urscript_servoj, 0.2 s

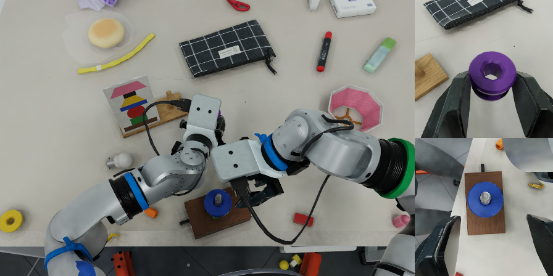R joints -93 -58 58 -19 53 58 62, 236 -37 145, -8 52 -85, 99 14 0, 64. L joints -72 37 -66 1 -89 22 47, 400 -25 92, 80 -34 -50, -40 -92 -1, 34. Camera 76 32 671, 43 -7 -90, -15 -99 0
servoj([-1.6308, -1.0171, 1.0057, -0.3397, 0.9191, 1.0170, 1.0855]) # right
rq_move(57) # right
servoj([-1.2629, 0.6434, -1.1434, 0.0252, -1.5547, 0.3799, 0.8271]) # left
rq_move(149) # left

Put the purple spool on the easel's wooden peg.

servoj([-1.4220, -1.1169, 0.9184, -0.1672, 0.9875, 0.8078, 1.1597]) # right
servoj([-1.3292, 0.5537, -1.0831, 0.2183, -1.6511, 0.3809, 0.9956]) # left
rq_move(255) # left
